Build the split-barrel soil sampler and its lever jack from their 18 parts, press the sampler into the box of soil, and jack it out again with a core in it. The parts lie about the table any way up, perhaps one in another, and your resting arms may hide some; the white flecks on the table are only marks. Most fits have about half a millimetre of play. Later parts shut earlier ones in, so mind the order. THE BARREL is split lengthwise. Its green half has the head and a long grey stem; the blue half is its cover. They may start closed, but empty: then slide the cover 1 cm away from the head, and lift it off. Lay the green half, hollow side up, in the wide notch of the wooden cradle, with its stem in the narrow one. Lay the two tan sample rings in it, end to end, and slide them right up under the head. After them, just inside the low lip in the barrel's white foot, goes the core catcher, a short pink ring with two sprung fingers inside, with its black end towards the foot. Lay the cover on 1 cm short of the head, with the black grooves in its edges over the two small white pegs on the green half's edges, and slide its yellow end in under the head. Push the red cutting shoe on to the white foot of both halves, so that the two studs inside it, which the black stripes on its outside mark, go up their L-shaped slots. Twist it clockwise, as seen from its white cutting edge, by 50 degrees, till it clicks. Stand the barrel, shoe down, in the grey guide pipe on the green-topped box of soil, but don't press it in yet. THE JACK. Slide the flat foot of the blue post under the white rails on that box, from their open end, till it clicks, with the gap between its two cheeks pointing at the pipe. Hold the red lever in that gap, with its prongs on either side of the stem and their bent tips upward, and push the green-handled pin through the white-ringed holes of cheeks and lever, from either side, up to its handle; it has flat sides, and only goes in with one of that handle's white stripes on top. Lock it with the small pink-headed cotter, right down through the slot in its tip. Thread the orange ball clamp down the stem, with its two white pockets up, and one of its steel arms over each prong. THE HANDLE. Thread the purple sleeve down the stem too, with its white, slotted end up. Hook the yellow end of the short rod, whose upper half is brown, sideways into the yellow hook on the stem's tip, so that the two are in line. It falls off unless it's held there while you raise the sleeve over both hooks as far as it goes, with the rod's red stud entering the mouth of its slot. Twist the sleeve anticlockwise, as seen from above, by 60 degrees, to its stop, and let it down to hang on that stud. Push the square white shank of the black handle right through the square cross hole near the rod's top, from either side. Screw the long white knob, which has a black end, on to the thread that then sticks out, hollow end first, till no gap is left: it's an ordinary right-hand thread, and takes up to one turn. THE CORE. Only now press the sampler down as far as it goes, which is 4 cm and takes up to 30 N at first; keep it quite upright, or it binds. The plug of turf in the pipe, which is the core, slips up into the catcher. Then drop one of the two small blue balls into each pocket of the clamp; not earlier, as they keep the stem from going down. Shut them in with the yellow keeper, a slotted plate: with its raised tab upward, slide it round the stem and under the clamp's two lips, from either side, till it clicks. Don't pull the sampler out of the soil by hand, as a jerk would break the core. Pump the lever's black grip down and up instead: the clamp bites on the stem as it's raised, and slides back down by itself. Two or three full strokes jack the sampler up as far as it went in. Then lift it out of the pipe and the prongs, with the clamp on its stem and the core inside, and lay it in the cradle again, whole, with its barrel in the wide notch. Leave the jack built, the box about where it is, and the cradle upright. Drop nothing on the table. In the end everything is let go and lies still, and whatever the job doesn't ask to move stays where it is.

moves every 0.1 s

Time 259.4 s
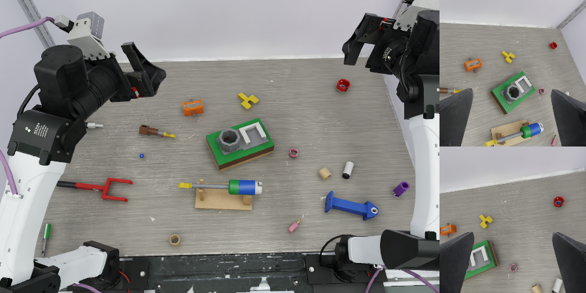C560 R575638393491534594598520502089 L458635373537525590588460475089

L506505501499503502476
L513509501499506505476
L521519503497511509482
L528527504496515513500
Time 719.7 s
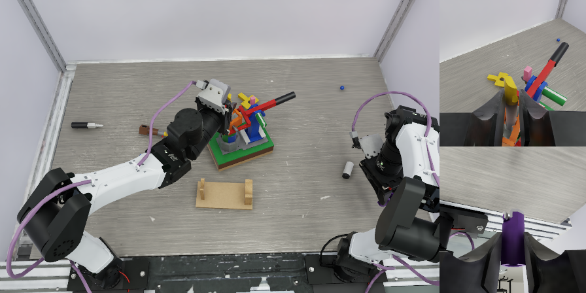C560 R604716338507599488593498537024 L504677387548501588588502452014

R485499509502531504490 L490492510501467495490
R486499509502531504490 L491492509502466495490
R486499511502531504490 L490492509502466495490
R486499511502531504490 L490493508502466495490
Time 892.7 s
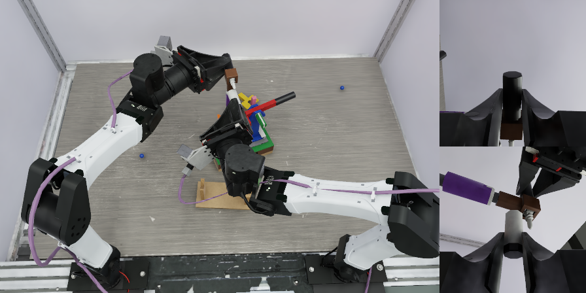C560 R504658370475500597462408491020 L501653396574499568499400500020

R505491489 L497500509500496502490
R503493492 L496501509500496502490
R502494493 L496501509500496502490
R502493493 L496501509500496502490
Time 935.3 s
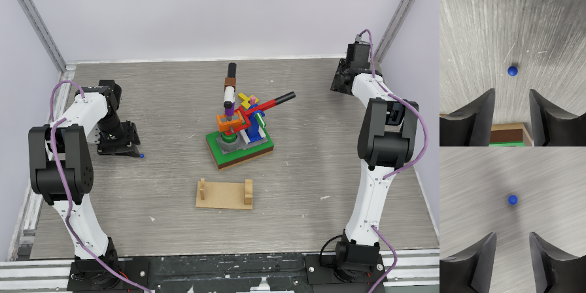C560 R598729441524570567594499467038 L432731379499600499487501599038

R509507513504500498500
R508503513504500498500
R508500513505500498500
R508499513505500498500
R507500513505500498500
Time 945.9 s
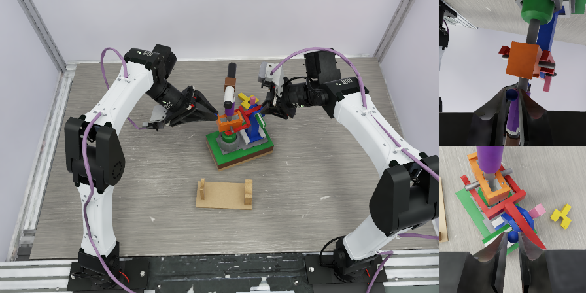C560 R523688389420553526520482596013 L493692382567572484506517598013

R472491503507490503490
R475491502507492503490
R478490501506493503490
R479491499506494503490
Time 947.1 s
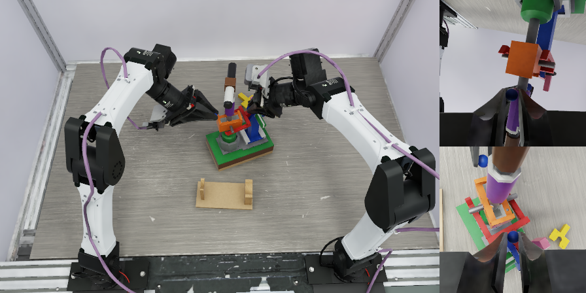C560 R514688389417550522512478597013 L493692382568572484506517598013

R490500497501497501490
R491501497
R492500497
R495500498
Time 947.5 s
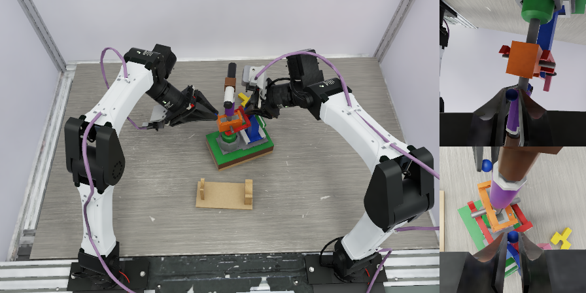C560 R512689389416550521511478597013 L493692382567572484506517598013

R497499499
R498499499
R499499499
hold
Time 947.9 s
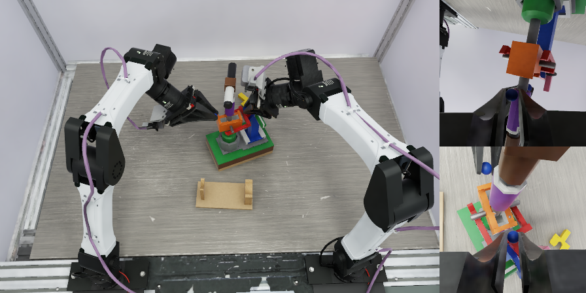C560 R512688389416550521511477597013 L493692382567572484506517598013

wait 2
R499501499500501500490 L502500501
R497502499 L504500503501500500490
R495503499501502499490 L506501503
R494501500 L507504503
R494500501502503498490 L508507502499501500490
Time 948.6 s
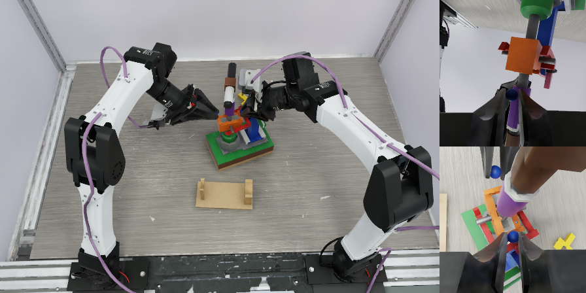C560 R509690387415550519509478597013 L493691382568572484507515599013

R495500503502504498490 L509509503
R496501504502504498490 L509511505
R496503504501505498490 L510512505
R497504504501504498490 L510512505
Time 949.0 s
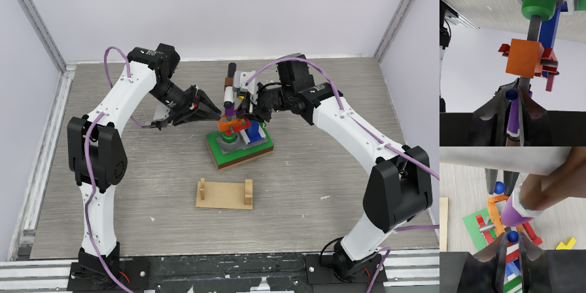C560 R507690386415550519508477597013 L495692382567572483508516598013

R497504504501504498490 L510511506
R498503504501504498490 L509510506
R499504505501504498490 L507510507
R501504505501504498490 L506509506
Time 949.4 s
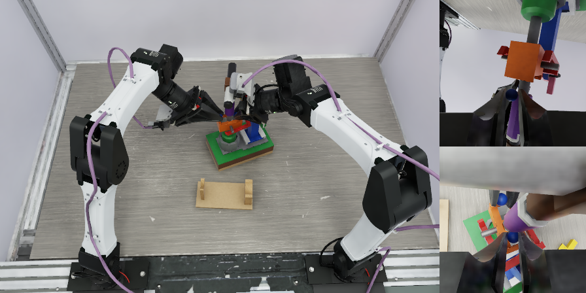C560 R505690386416550520509476597013 L496693382567572483509515598013

R501503505501504499490 L505509506
R502502505500504499490 L505508506
R502502505500503499490 L505508505
R502501504500503499490 L505508505
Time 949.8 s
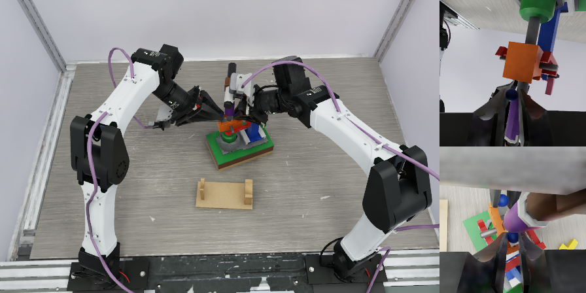C560 R505691386416550520509476597013 L497693383567572483508516598013

R502501504500503498490 L504507504
R502501504501503499490 L503505503
R502500504 L501502502
R501500503
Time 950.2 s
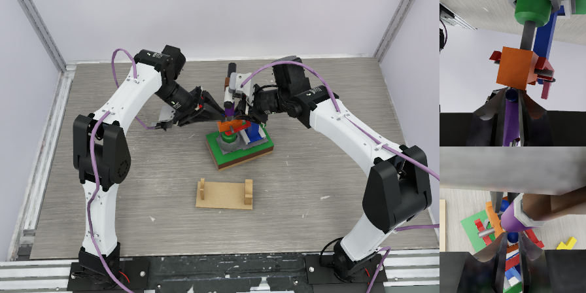C560 R505691387416550522511476596013 L498695384568572483507516598013

hold
hold
hold
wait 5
R500499500500500500514 L499501499500500500514
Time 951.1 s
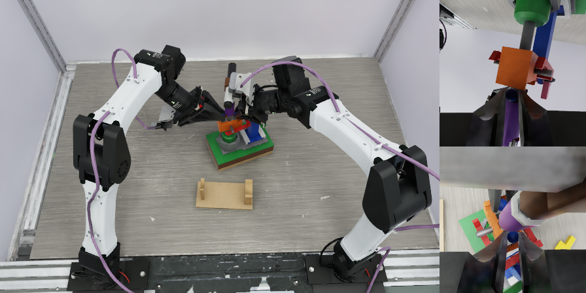C560 R505692387417551523512476596013 L498695384568572483507516598013

R500499500500500500507 L499500499500500500507
R500499499500500500506 L499501499500500500506
hold
hold
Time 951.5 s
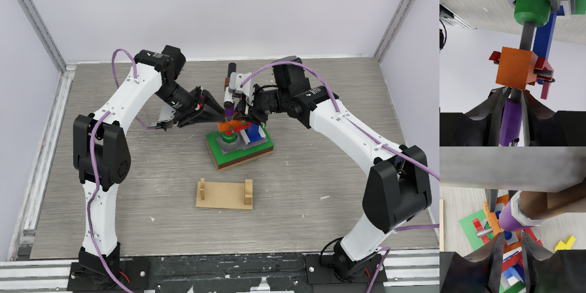C560 R505692387417551523512476596020 L498695384568572483507516598020

hold
hold
hold
hold
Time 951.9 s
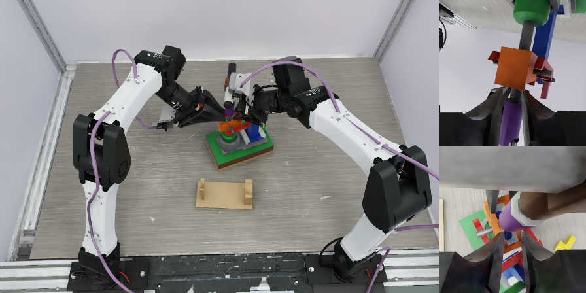C560 R505692387417551523512476596020 L498695384568571483507516598020

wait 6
R503493501 L495494502501500500500
R506487502501500501500 L490488505502499500500
R510482500 L484484506
R513477498 L479479507
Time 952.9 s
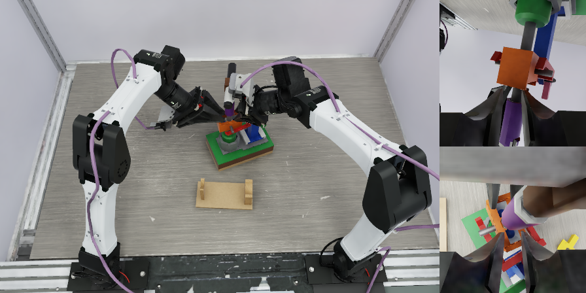C560 R506692386417552522512477597020 L496694384567572483507517598020

R517471496503499502500 L476466504506500499520
R521467495504499502500 L478456500510502497520
R519470496504498502500 L485460496509503497515
R521471497503499501540 L491453486513504496500
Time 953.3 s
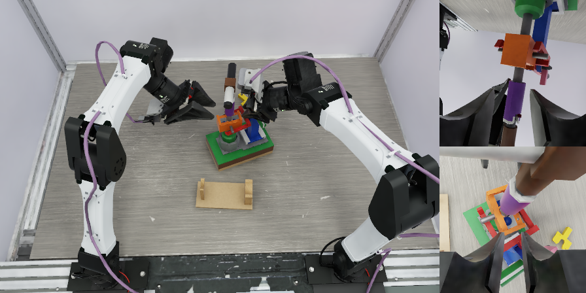C560 R511686385418551524513476596025 L490689384566574485507513599039

R525472498502500500540 L495446480516504495500
R525475498502500499540 L496446478516504494500
R526477509502504497522 L498447474518505494500
R524481518502508495517 L501453472518507495500
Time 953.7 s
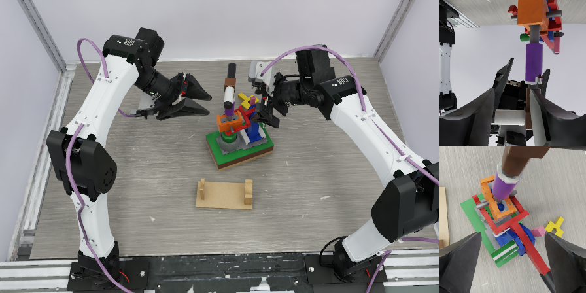C560 R517680386419552528516475595075 L488675378567574494510499600039

R521485522501509494507 L502463475517507497500
R522494533500513491500 L505465471520509497500
R524503540497516490500 L506467465522511498500
R521507533496514491500 L506474474518509498500
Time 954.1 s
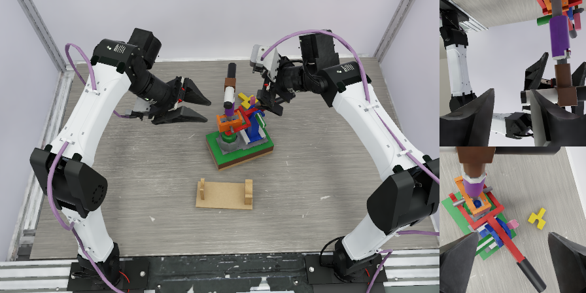C560 R521675394425556537524471593079 L488668367565576499517487598039

R524506534496516491500 L507475475521511497500
R527504535497517491500 L509479476523512498500
R530500542498520491500 L510485473523514498500
R533502546498522490500 L511482471523515497500
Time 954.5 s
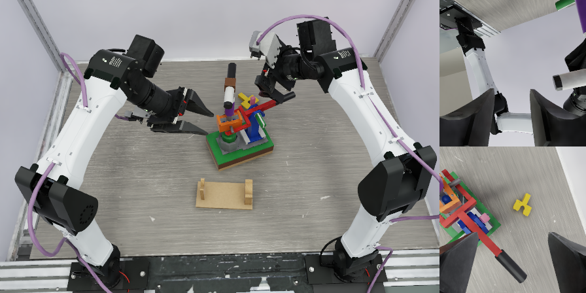C560 R525675404435561546534469589079 L490665357563578502528474592039

R536505545497523490500 L509481479521512495500
R538505543497524489500 L507483487518510495500
R539506541497524490500 L507487497514507495500
R540507540497525490500 L508489504511505495500
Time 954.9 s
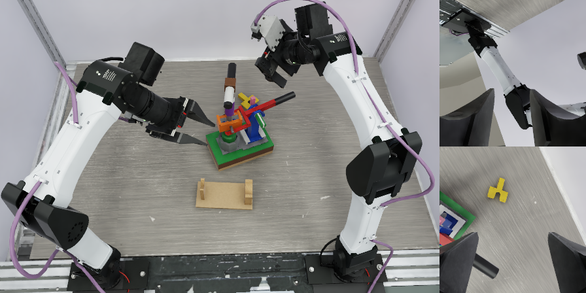C560 R531675415449566556546466582079 L490663351563577505535465587039

R526517535495520494500 L508490506509503495500
R513528532493516498500 L508489506508503495500
R502540524491512501500 L507488505507503495500
R495546520491509503500 L507487505507503495500
